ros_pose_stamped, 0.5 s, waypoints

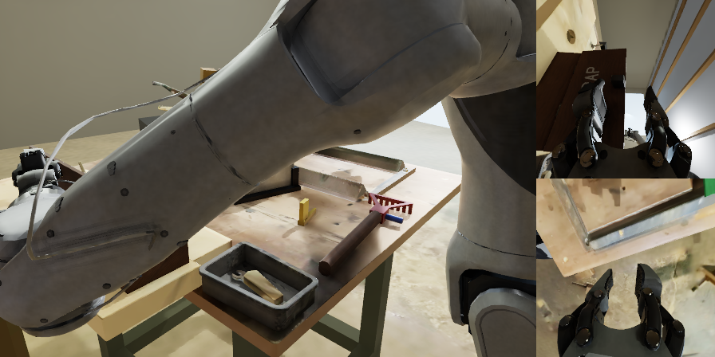R 439 -394 199, 12 41 -91, 96 -28 0, 34. L 414 638 234, 96 -28 0, 2 6 100, 54. Camera -155 789 427, 64 -67 -37, -73 -69 0
right_pose: {position: {x: 0.4386, y: -0.3937, z: 0.1989}, orientation: {x: -0.782, y: -0.584, z: -0.173, w: 0.130}}
right_gripper: {position: 0.0336}
left_pose: {position: {x: 0.4135, y: 0.6381, z: 0.2344}, orientation: {x: 0.552, y: 0.443, z: 0.405, w: 0.578}}
left_gripper: {position: 0.0543}

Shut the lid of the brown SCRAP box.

right_pose: {position: {x: 0.4387, y: -0.3936, z: 0.1991}, orientation: {x: -0.782, y: -0.584, z: -0.173, w: 0.130}}
right_gripper: {position: 0.0344}
left_pose: {position: {x: 0.4155, y: 0.6368, z: 0.2124}, orientation: {x: 0.511, y: 0.465, z: 0.390, w: 0.609}}
left_gripper: {position: 0.0542}
